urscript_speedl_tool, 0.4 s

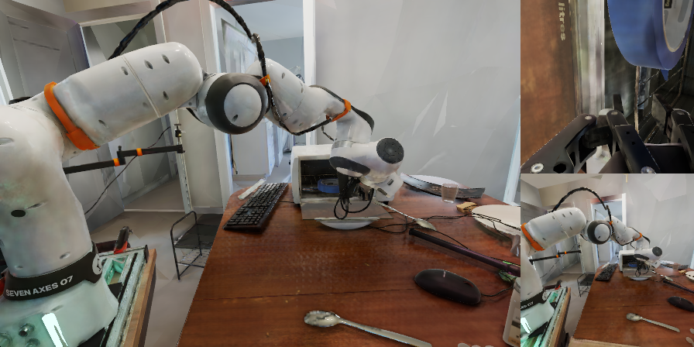R 342 337 896, 8 58 81, 7 -82 58, 34. Camera 407, -2 28 96, 100 7 0

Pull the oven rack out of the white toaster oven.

speedl(in_tool([-0.002, -0.001, 0.001, 0.00, 0.00, 0.00]), a=5)
rq_move(255)
